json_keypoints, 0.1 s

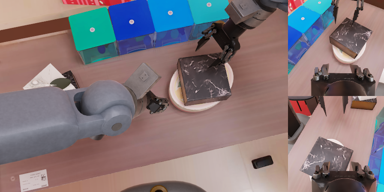R 510 -159 148, -16 40 -90, 90 43 2, 59. L 423 -16 164, 30 -38 -87, -80 -60 -1, 60. Camera 203 48 958, 26 -3 -97, -12 -99 0
{"right": {"points": [529.1, -206.7, 256.7, 473.8, -176.2, 147.2, 545.5, -142.3, 149.1]}, "left": {"points": [386.7, 30.0, 268.6, 390.8, -40.1, 163.3, 454.7, 8.3, 164.1]}}

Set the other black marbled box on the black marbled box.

{"right": {"points": [520.3, -190.1, 257.0, 466.8, -154.9, 148.0, 540.2, -124.4, 150.9]}, "left": {"points": [396.6, 55.7, 275.0, 398.9, -14.1, 169.8, 463.5, 31.5, 170.6]}}
